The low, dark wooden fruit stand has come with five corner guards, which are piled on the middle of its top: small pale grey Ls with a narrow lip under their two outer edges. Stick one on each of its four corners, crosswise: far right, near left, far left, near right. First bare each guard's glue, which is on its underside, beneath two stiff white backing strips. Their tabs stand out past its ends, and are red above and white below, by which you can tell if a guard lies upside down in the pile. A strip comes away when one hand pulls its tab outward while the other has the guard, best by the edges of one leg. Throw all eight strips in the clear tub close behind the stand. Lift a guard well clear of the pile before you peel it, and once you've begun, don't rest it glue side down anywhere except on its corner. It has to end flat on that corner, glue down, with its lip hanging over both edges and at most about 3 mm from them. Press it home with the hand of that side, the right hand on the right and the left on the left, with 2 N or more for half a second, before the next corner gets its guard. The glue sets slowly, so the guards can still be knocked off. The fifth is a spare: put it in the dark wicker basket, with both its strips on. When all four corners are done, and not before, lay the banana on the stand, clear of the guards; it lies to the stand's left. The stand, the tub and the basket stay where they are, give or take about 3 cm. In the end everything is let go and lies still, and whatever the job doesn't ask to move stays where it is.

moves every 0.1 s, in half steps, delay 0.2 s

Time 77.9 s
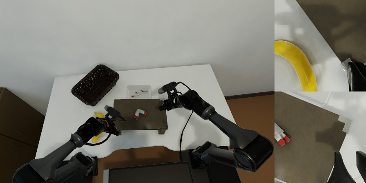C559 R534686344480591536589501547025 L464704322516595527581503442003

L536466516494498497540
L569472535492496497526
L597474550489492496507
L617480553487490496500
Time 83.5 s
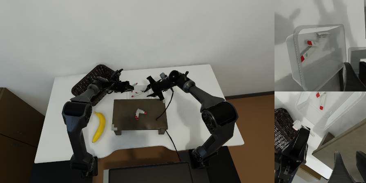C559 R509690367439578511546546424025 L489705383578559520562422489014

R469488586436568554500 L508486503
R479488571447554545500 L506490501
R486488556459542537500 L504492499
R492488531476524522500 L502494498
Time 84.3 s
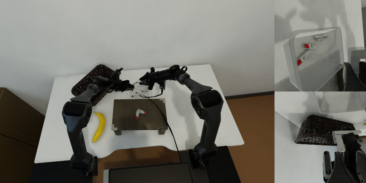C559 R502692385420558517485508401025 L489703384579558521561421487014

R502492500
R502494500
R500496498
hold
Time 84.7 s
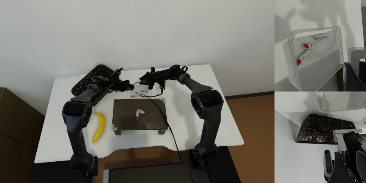C559 R502691385419557517484507401025 L489703384579557521560421487014

hold
hold
hold
R492506501
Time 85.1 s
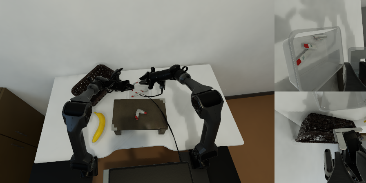C559 R502691385419556517484506401025 L489703384579557521560421487015

R484512501500498498500
R473522501
R466530506
R468528507
R474520508
R484510507
R490506508
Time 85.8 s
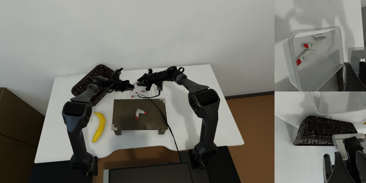C559 R498695385419557515485505401025 L489703384579557521560421487015

R493502507
R493502507
R495504507502500498474
R495504505502500498474
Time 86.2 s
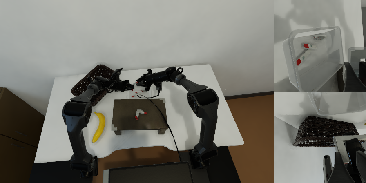C559 R497696385419556515485505401025 L489703384579557521560421487015

R495504503502500498489
R497504504502500498492
R502498502502500498492
R506492499500500498492
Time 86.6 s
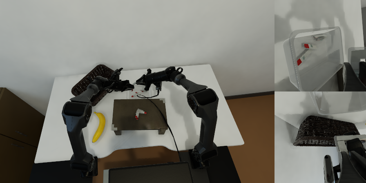C559 R497696386419556516485506401009 L489703384579557521560421487015

R516480499
R523468496
R530458493
R534450492
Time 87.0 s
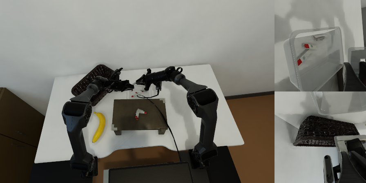C559 R497695386420557516485506401009 L489703384579557521560421487015

R532450493 L494504501
R526454492 L494506501
R517466493 L494506501
R513476496 L494504501
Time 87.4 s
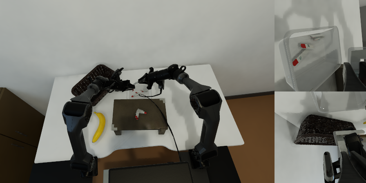C559 R501691385420558515485506401009 L491702384580557520560421486015

R509484495500498502522 L496506501
R509486495500498500522 L496504499
R507488497506496501514 L500502500489490502490
R506492499510494502500 L502498498479480502490
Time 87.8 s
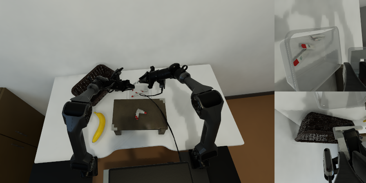C559 R502689385420557516485507401021 L490702384580557520560421487015

R502498500520488502500 L506490501460460499490
R498502502528484503500 L512480502446444496490
R496506499534482502500 L513478504438430493490
R498510502536482502500 L512478510439422491490
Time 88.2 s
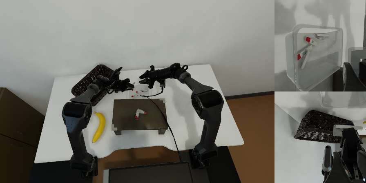C559 R502688386419556517490514402029 L489703384576561523561421507015

R498518502536484500500 L511478516444418486490
R498520502535486500500 L510482524448414485490
R504526499533488498500 L512486526453414481490
R507526495533488496500 L512488526455414478490
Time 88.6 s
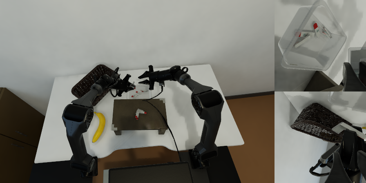C559 R500689386416551519500534406029 L490703383566568531544431558015

R511522494527492497500 L510486522467428480490
R513514496521494498500 L511484520479444482490
R511506498513498498500 L507482516492468490490
R510500500506500499500 L508482512499486494490
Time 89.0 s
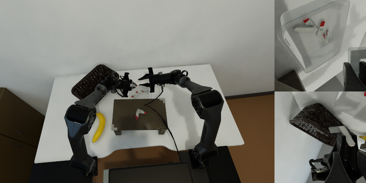C559 R501692386416549521507549413029 L490704385556572540505449586015

R508498501 L506482509505496497490
R506496501 L507482507
R506496501 L507482507
R506496501 L507484505
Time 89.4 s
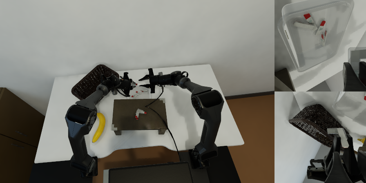C559 R501693385416549522509552415029 L490704385554573543495452588015

R506496501 L507486505
R504496501 L506488503
L504494503
hold
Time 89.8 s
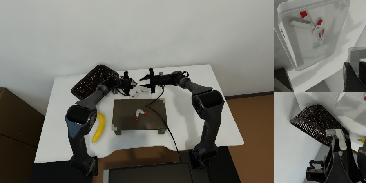C559 R502693386416549522508552415029 L491703386554572544495450587015

hold
hold
hold
R490504500
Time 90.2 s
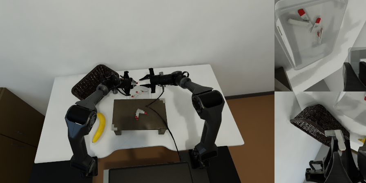C559 R502692386416549523508552415029 L491702386554571545494450586015

R481510503500502502500
R468518507
R460528507
R462530506
R470524507
R481516505
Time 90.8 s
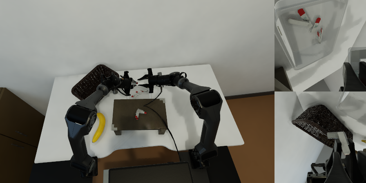C559 R499694387416548525506553415029 L491702386554571545494450586015

R487510502
R490508500
R490508500
R490508500500498500470
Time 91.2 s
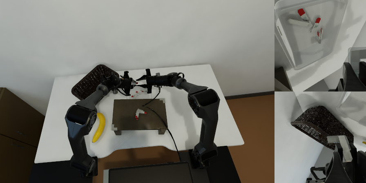C559 R497696388416548525505553415029 L491702386554571545494450586015

R490508500500498500470
R492508499500498500485
R494506499500500500491 L501502496
R501500496500500500491 L503502496
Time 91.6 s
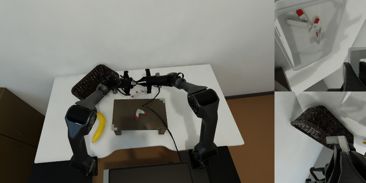C559 R496696388416548525506553415009 L491702387554571546494449586015

R505494495498500500491 L503502496
R516484489 L503502496
R525474484 L503502496
R530466477 L503500496
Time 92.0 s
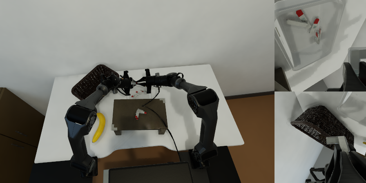C559 R496696388416548525506553415009 L491702387554571546494449586015

R533458473
R529456477 L491504503
R524458478 L484508507
R517464483501496504491 L480512511499496504490
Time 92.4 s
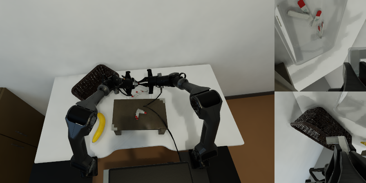C559 R500695386417550525506552415009 L494700385556570544496450586015

R513468484501496504491 L480512511499496504490
R511472486501496504521 L485502481509516520490
R508484489500498502521 L508484445519540532490
R533480486500504502515 L516472409530566550490
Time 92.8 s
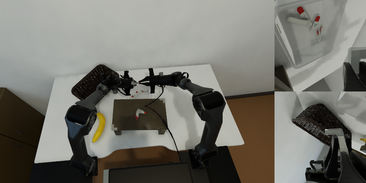C559 R501691385416549525506553415012 L491702386554572545496450586015

R558470482500510500500 L516466387536584561490
R571466480500514500500 L506478377535592567490
R573464480502516500500 L495490377534594571490
R549478484500510500500 L482502385531594575490
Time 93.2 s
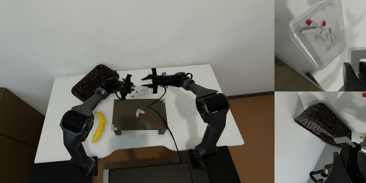C559 R506688383417548528503553415029 L489698376547579540537441572015

R526488488 L472508394529594576490
R510494492 L462516404525592578490
R505496493 L455522413521592579490
R505496495 L454526427514582571490
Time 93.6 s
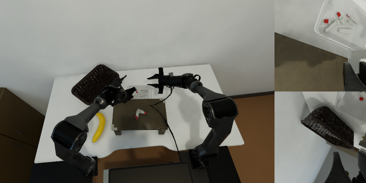C559 R514684382419548533498554416029 L484698361531589535586458529015

R505496495 L456526439510574567490
R503496496 L472514463505546541490
L485504479502522521490
L496496489501506506490
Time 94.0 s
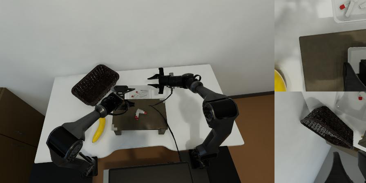C559 R514684381419548532498554416029 L477702352510594533599495485015

L497494491
L499494492
L499496492498500502490
L501496492
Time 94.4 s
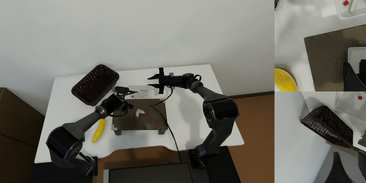C559 R514684381419548532498553415029 L475702352506594533598501480015

L502494490
L504494491
L506494489
L506494489
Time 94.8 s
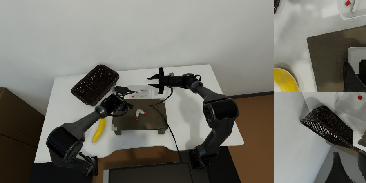C559 R514684381419548532498553415029 L474702352506594533598501481015

L506494489
L506494491
L507494495
L507494497
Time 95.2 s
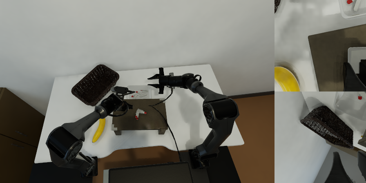C559 R514684381419548532498553415029 L474703351505595532598501481015

L504496499
L504496501
L504498501
hold
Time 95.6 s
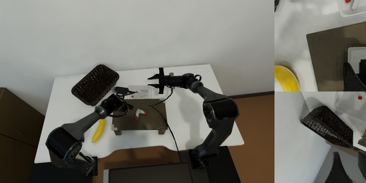C559 R514684381419548532498553415029 L474702351505595532598502480015

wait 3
L488502508500494500490
L477502516500490500490
L456506531498482500490
L437510544498474500490
L438514540498476502490
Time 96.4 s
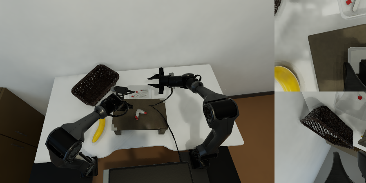C559 R514684381419548532498553415029 L473701352505594533598501482015

L448518531496480501490
L466518522496486501490
L477518516496490501490
L484516509496494501490
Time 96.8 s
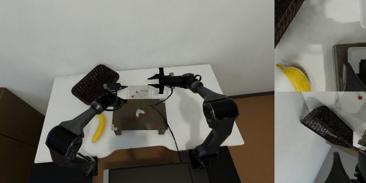C559 R514684381419548532498553415029 L464702358501595533600501494015

L489516506496494501490
L493514505
L493512503
L493510503
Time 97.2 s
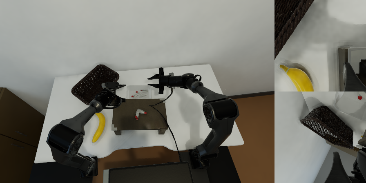C559 R514684381419548532498553415029 L462703359500595532600501497015

L493510503
L494510501
L496508501
L498506500
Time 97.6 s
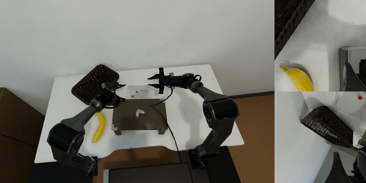C559 R514684381419548532498553415029 L461704359499595531600502498015

hold
hold
hold
L498500500
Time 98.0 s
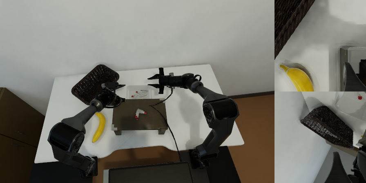C559 R514684381419548532498553415029 L461704359499595531600502499015

L496500499
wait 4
L500500498500502500514
L498502498500500500512
L500500498500500500508
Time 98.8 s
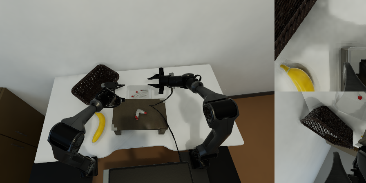C559 R514684381419548532498553415029 L461704359499595531600502499016

hold
L500494498
L503488496
L502478498
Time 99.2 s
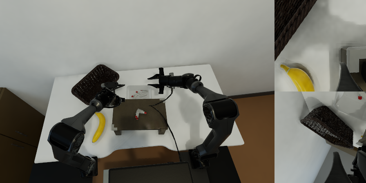C559 R514684381419548532498553415029 L461704359499595531600502499025

L502468498
L514466499504502499500
L525470496507502497500
L553476485511502498500
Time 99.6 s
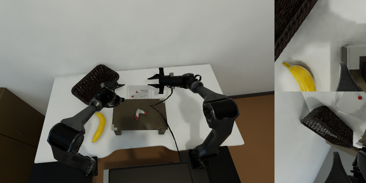C559 R514684381419548532498553415029 L460703359498596529600503499025

L577480477513500498500
L573484476513498498500
L558486480512498500500
L532488491508498499500
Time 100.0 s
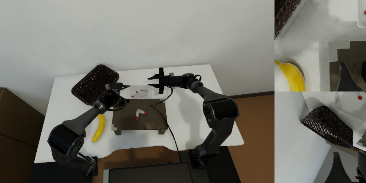C559 R514684381419548532498553415029 L469701356499595533600502498025

L513490498506498501500
L504490501
L502490502
L502492502
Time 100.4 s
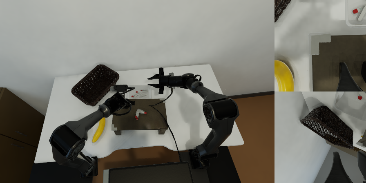C559 R514684381419548532498553415029 L474700354499593536600502499025

L504492503
L504492503
L504492503
L502494502
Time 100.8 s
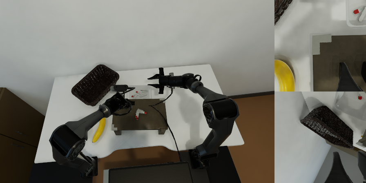C559 R514684381419548532498553415029 L474700354498593536600502499025

hold
hold
hold
hold
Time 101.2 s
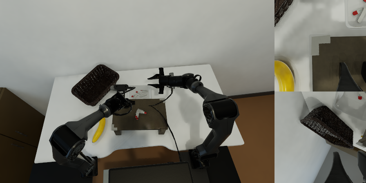C559 R514684381419548532498553415029 L474699354498593537600502499025

L488504510496506501481
L474508520491512503481
L451514538486522501491
L434522549482528501500
L446532543486526500500
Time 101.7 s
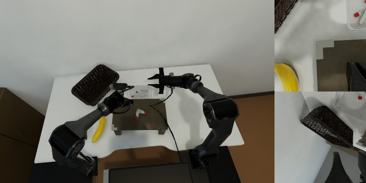C559 R514684381419548532498553415029 L472698356498593535600504495004

L465538534490522498500
L488542520494512497500
L498546512496506497500
L503540507
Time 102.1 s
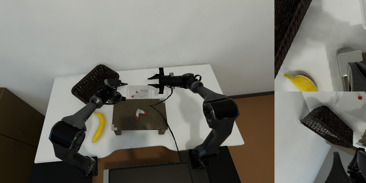C559 R514684381419548532498553415029 L463702362502596528598504482003

L500538500
L500532498
L500532498
L500532498
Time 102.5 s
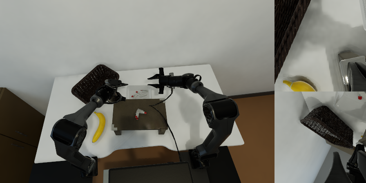C559 R514684381419548532498553415029 L463704364503596528598503480003

L500532498
L500530498
L500530498
L500532498
L500532498
L498530498
L500530498
L500532498
L500530498
L500530498
L498510498
L498490498
L498472498
L499456496
L523462484499502496540
L546476472501504496540
L588486440499512494527
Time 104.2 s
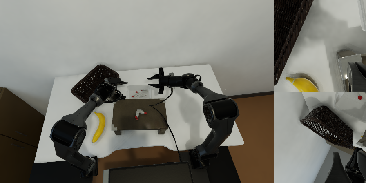C559 R514684381419548532498553415029 L463700363502596527598503480010

L617488415499516494508
L625494390497518495500
L617502377496518497500
L586508393496514499500
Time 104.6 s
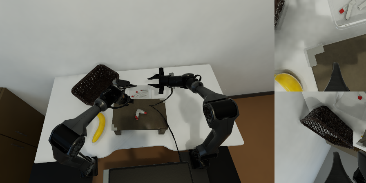C559 R514684381419548532498553415029 L479695354508596528596500473043

L560510415496510499500
L527510452
L506510477
L495510491
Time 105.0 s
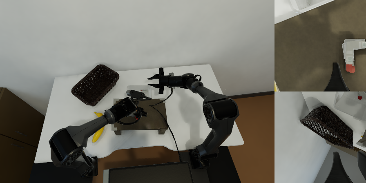C559 R514684381419548532498553415029 L495694338512595527593498464043

L493510495
L494508497
L496506499
hold
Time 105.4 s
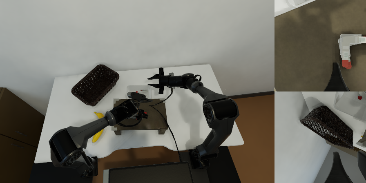C559 R514684381419548532498553415029 L495695336512596526593498464043

hold
hold
hold
L502510511500502500480
L507518519500504500480
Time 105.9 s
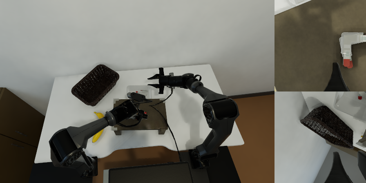C559 R514684381419548532498553415029 L495696336511596526593499464043

L509532528500506500490
L512546535498506500500
L512540524
L508532514
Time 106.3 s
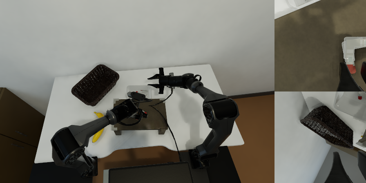C559 R514684381419548532498553415029 L495698338511596526593499463024

L508520503
L506512501
L506510501
L506508501
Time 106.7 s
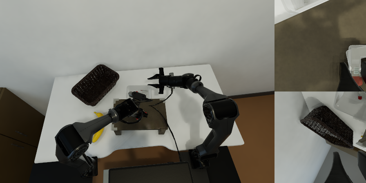C559 R514684381419548532498553415029 L496702341511596526592499461024

L506508501
L506508501
L504508501
L502504502
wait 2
